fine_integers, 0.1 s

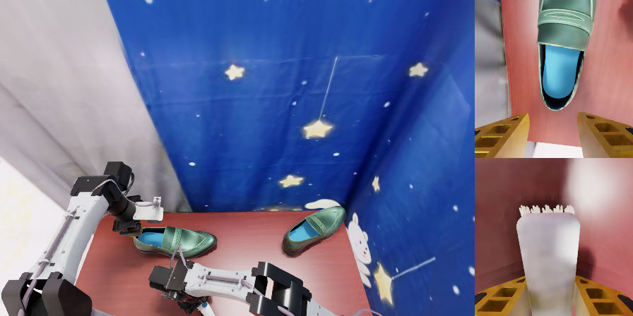R 115 119 17, 0 -2 -100, 65 -76 1, 31. L 297 296 189, 10 -8 -99, -99 -8 -9, 40. Camera -42 -27 900, 64 1 -77, -1 -100 -3
11456,11905,1727,29314,10870,-168,3051,29743,29627,18886,-23009,21258,-2012,3965

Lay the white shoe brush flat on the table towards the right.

11557,12017,2788,29327,10873,-25,0,29749,29628,18876,-23017,21264,-2025,4002
